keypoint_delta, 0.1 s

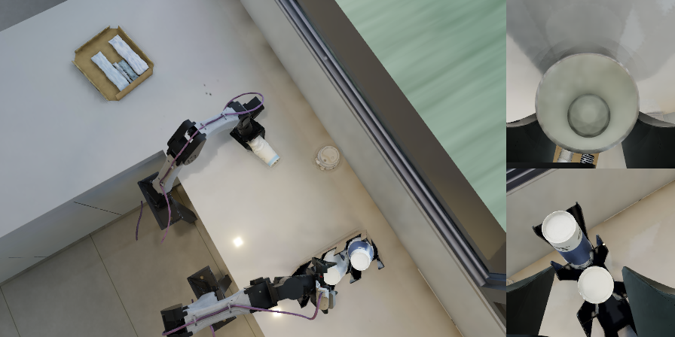R 252 1118 -84, 98 17 6, 2 24 -97, 86. L 17 1412 441, 23 96 -15, 71 -6 70, 64. Camera 1438, 0 97 23, 100 0 0

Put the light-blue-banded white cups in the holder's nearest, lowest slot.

R500500500500499504500501496 L504502497472503471529498528
